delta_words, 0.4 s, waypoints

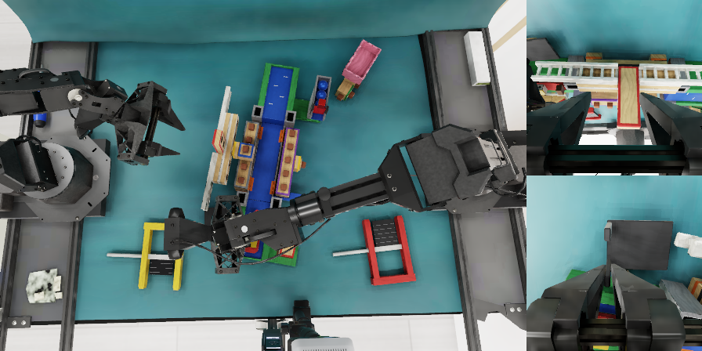R -89 746 23, -23 97 0, -3 -1 100, 4. L -180 641 209, 51 86 -11, 17 2 99, 47. Camera 800, 0 98 21, 100 0 0

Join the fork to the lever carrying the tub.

R left 2 up 9 near 1 tipleft 1 close 4 L right 0 tipaway 0 open 2
